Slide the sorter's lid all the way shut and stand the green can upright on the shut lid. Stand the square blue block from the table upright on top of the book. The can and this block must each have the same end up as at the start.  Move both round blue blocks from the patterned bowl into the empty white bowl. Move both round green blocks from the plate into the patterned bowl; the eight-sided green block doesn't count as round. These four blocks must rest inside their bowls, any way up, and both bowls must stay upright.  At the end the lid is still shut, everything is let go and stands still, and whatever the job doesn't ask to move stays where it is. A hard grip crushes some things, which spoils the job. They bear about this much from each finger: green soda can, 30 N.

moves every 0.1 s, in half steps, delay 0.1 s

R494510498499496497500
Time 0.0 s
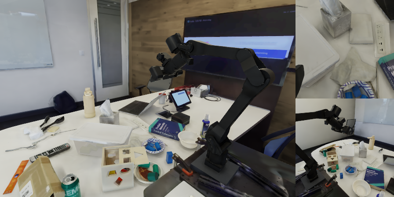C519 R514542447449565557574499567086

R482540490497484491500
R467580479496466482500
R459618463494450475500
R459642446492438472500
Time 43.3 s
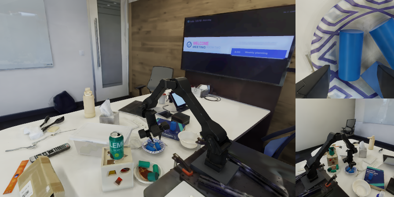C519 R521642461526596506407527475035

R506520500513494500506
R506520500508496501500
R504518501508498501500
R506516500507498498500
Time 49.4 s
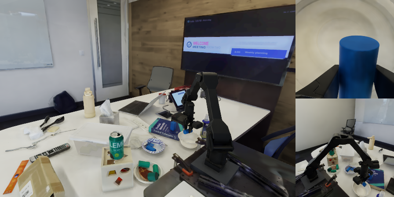C519 R573635481507600498444505583024

hold
hold
R500512500
R503526499
R504530501498502499490
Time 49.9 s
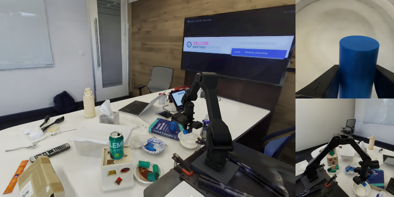C519 R573636481507600498444505583024

R502520501
R501518503
R501520503
R504524501497500501490
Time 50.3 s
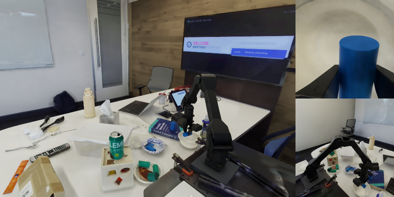C519 R574641481507600497444506583024

R504520501
R501518503
R500516500
R500516500
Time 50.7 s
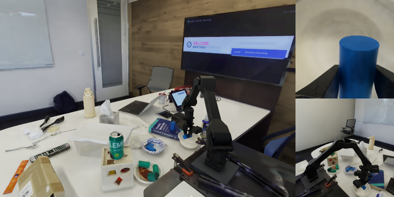C519 R574645481506600496444507583024

R500516500
R499514502
R500512500
R500510500
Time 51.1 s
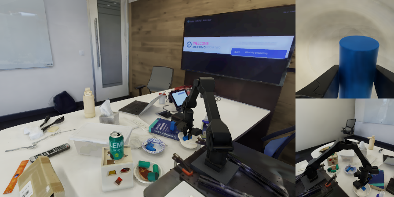C519 R574648481506600496444507583024

R499508502
R500508500
R499508502
R500510500
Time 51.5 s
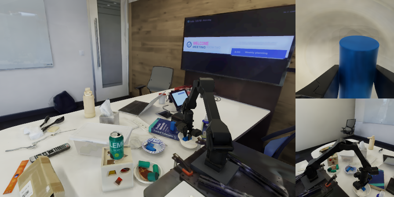C519 R574650481506600496444507583024

R500510500
R500508500
R500508500
R500508500
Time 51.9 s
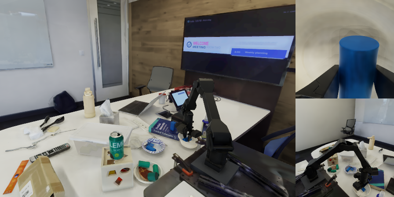C519 R574651481506600496444507583024

R500510500
R500510500
R497506501
hold
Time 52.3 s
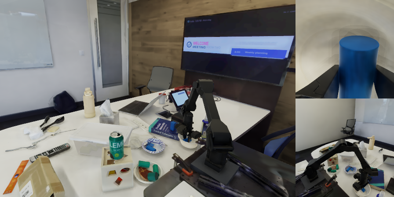C519 R574653481506600496444507583024

hold
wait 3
R501502498500502500518
R501500498500502500518
R501500498500500500517
